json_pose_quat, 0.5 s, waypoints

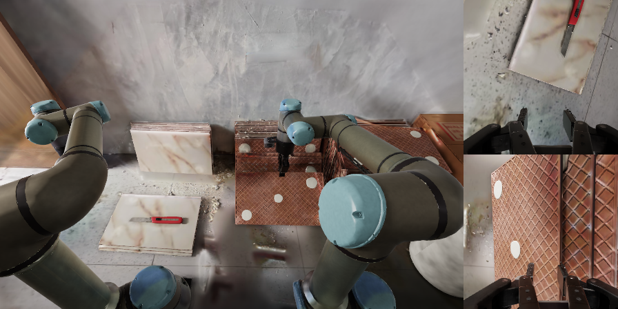R 466 -121 164, -21 0 -98, 98 -1 -21, 33. L 371 691 218, -28 -9 -96, -91 -29 29, 49. Camera -128 58 930, 67 4 -74, 4 -100 -3
{"right": {"position": [0.466, -0.121, 0.164], "rotation": [0.073, -0.706, -0.700, 0.074], "gripper": 0.033}, "left": {"position": [0.371, 0.691, 0.218], "rotation": [0.120, 0.800, -0.582, -0.086], "gripper": 0.049}}

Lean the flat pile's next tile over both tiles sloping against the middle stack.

{"right": {"position": [0.468, -0.132, 0.244], "rotation": [0.072, -0.707, -0.700, 0.074], "gripper": 0.034}, "left": {"rotation": [0.119, 0.800, -0.581, -0.086]}}
